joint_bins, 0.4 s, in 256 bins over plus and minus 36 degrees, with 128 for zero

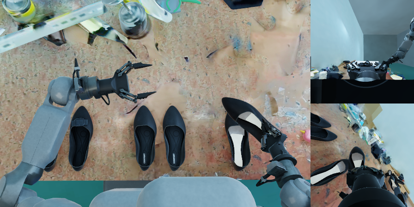R joints 31 -30 -124 125 2 -5 18, 308 -366 172, 82 11 -57, 54 -51 67, 5. L joints 50 -52 -5 -89 -40 -9 63, 422 22 320, 14 -98 11, -99 -14 -1, 89. Camera 118 15 1388, 20 0 -98, -1 -100 0

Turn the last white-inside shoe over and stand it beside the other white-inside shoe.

142 111 131 111 203 122 99 0 128 128 128 128 128 128 128 255
